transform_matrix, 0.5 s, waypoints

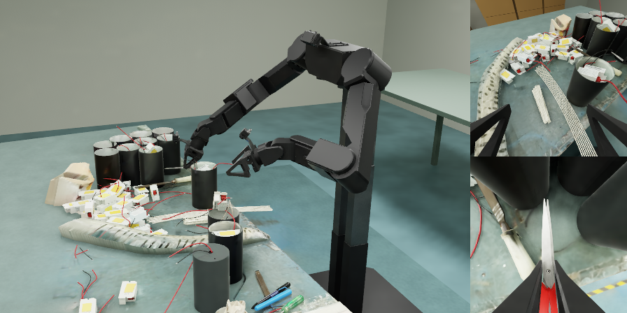R 462 -348 62, 45 -10 -89, -22 -98 0, 15. L 405 71 201, 78 -45 -44, -50 -87 0, 98. Camera 965 1698 866, -31 -89 -34, -94 33 0
right matrix: 0.864 -0.222 0.453 0.462 -0.197 -0.975 -0.103 -0.348 0.464 0.000 -0.886 0.062; gripper: 0.015
left matrix: 0.378 -0.498 0.781 0.405 -0.222 -0.867 -0.446 0.071 0.899 -0.005 -0.438 0.201; gripper: 0.098

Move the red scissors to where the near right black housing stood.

right matrix: 0.862 -0.243 0.445 0.465 -0.216 -0.970 -0.112 -0.365 0.459 0.001 -0.889 0.036; gripper: 0.000
left matrix: 0.377 -0.498 0.781 0.405 -0.222 -0.867 -0.445 0.071 0.899 -0.005 -0.438 0.201; gripper: 0.100
